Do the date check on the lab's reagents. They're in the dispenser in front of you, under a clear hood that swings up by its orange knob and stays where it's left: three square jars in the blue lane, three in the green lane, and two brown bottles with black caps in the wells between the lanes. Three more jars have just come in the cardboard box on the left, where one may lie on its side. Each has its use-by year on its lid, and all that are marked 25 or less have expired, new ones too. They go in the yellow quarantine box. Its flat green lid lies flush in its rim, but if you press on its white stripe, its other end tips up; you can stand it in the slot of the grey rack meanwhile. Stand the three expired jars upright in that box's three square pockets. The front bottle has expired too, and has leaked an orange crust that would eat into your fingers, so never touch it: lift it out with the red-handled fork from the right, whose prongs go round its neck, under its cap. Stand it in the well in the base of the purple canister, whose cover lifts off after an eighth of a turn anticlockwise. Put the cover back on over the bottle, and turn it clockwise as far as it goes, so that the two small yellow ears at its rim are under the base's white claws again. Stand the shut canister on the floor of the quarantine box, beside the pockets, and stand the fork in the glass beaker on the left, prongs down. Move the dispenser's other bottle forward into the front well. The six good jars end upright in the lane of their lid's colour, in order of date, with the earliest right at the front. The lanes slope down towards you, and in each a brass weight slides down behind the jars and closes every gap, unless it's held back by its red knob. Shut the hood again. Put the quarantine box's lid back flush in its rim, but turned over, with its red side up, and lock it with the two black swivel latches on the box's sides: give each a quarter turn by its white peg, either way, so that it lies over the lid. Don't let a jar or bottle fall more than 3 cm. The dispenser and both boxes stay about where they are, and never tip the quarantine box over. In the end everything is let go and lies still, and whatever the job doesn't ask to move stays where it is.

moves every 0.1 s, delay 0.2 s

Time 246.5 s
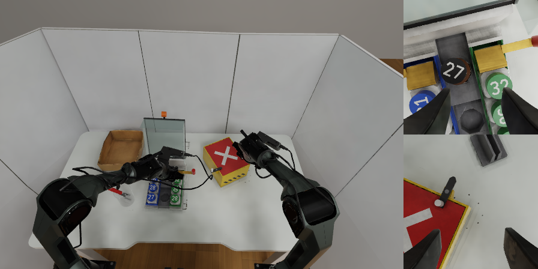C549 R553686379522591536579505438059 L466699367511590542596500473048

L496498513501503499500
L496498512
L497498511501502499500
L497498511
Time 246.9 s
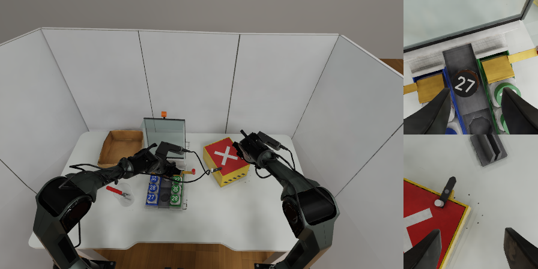C549 R553686379522591536579505438059 L464697372513590542595500469048

L496498511501502499500
L497499509
L498500506
L500500504
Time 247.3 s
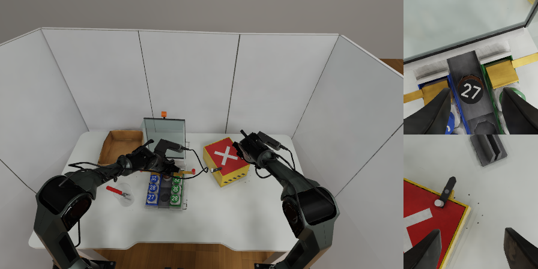C549 R553686379522591536579505438059 L463697374515589542594500467048

L500500504
L500500504
L500500503
L500500503
L500500502
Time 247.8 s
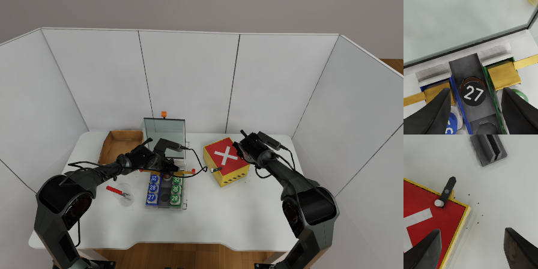C549 R553686379522591536579505438059 L463697374515589542594500467048

L500499502
L501499502
L501499502
L501499501
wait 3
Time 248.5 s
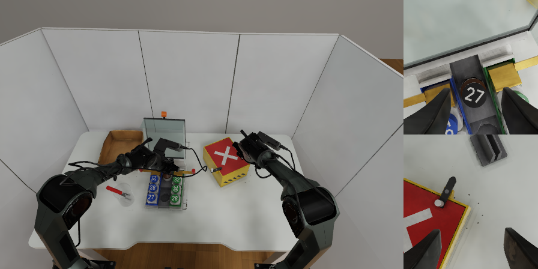C549 R553686379522591536579505438059 L463697375515589543595500467048

hold
L499512499
L499524499
L498530499
L497530498
L497521499
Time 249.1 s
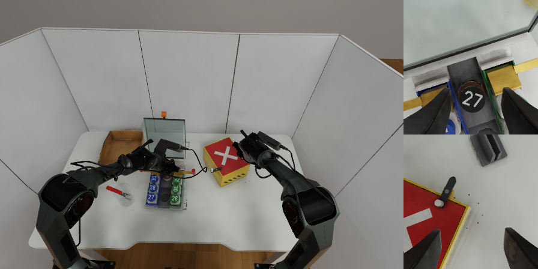C549 R553686379522591536579505438059 L463700375516589543594499467048

L498514500
L498508499
L497506498
L497505498
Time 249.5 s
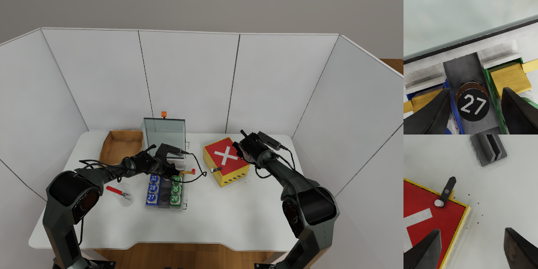C549 R553686379522591536579505438059 L464706376516589543594498467048

L496505497
L496505497
L496504498
L497503498
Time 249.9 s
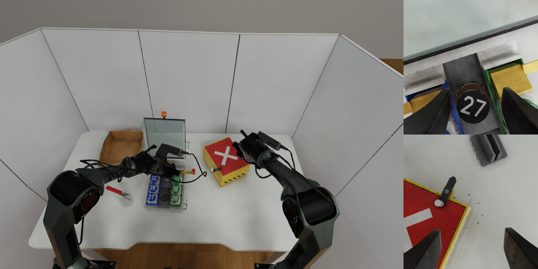C549 R553686379522591536579505438059 L463706376516589543594499467048

L498502499
L499501499499500500460
L500501499500500500460
L500501499500500500465
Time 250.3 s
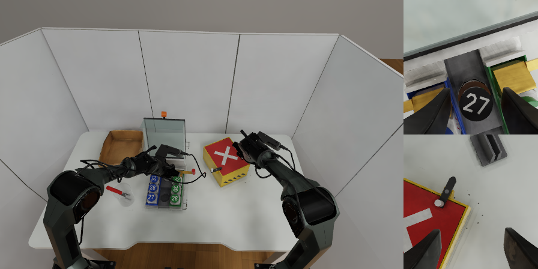C549 R553686379522591536579505438059 L463707375516589543594499467042

L500500499500500500471
L500500499500500500471
L500500499500500500471
L500494499
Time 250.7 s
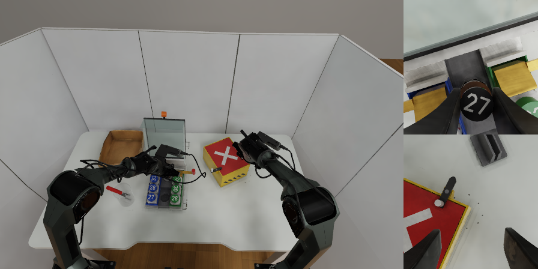C549 R553686379522591536579505438059 L463707375516589543595499468029

L500488499
L499478499
L499468499
L501472491503500502490
L504482482506500504490
L507491475509500506490
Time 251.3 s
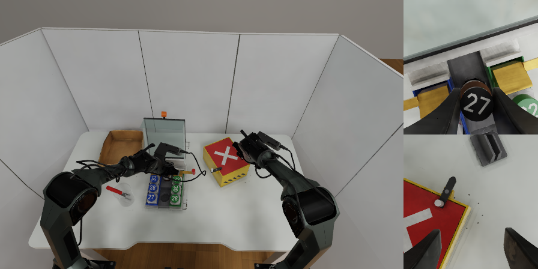C549 R553686379522591536579505438059 L462703375515589543595500468029

L507495472510500506490
L507494475511500506490
L507493476512500505490
L507494477513500505490
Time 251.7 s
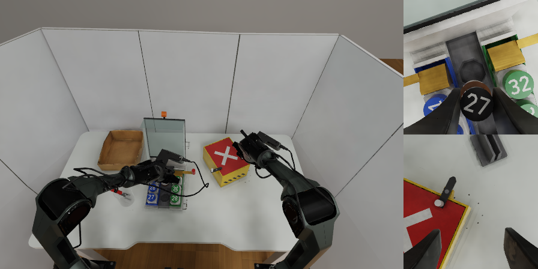C549 R553686379522591536579505438059 L463702365506587550594511468029

L504495476513499506490
L501499473514498508490
L498503469516497509490
L497503473516497508490
